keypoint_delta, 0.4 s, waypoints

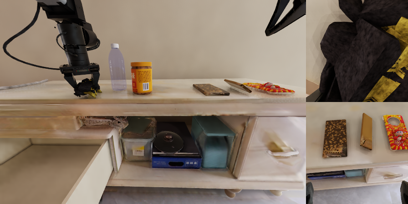R 271 -62 234, 9 59 80, 99 0 -10, 97. L -232 85 382, -1 99 11, 84 -5 54, 48. Camera 105, -1 32 95, 100 2 0

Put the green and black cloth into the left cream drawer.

R500500500496500501504500500 L496462490466499486541497529
